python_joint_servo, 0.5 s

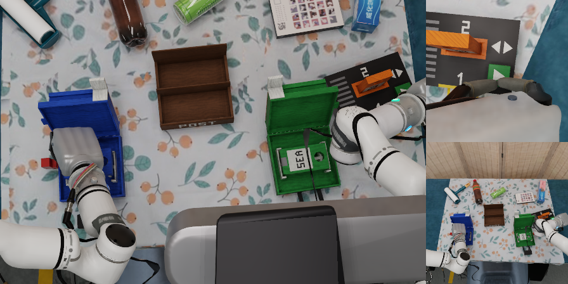R joints 57 -94 32 -56 28 81 -43, 476 -435 67, 33 18 -93, 37 -93 -5, 0, tips -9 89 123, -7 116 129, -14 92 79, -32 91 75, -51 96 71. L joints -63 -92 -20 -105 -15 93 77, 380 239 62, -18 18 -97, 97 21 -14, 55, tips -4 60 136, -3 135 144, 8 87 85, 26 89 81, 44 95 78. Camera 203 -7 1102, 19 -1 -98, -8 -100 0
right.servo_j([0.999, -1.644, 0.563, -0.969, 0.496, 1.411, -0.759])
right.gripper.move(0.000)
right.move_thumb(-0.009, 0.089, 0.123)
right.move_index(-0.007, 0.116, 0.129)
right.move_middle(-0.014, 0.092, 0.079)
right.move_ring(-0.032, 0.091, 0.075)
right.move_little(-0.051, 0.096, 0.071)
left.servo_j([-1.093, -1.607, -0.347, -1.827, -0.263, 1.618, 1.349])
left.gripper.move(0.055)
left.move_thumb(-0.004, 0.060, 0.136)
left.move_index(-0.003, 0.135, 0.144)
left.move_middle(0.008, 0.087, 0.085)
left.move_ring(0.026, 0.089, 0.081)
left.move_little(0.044, 0.095, 0.078)

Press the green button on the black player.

right.servo_j([1.003, -1.691, 0.552, -0.892, 0.477, 1.352, -0.762])
left.servo_j([-1.090, -1.607, -0.349, -1.826, -0.263, 1.618, 1.349])
left.gripper.move(0.009)
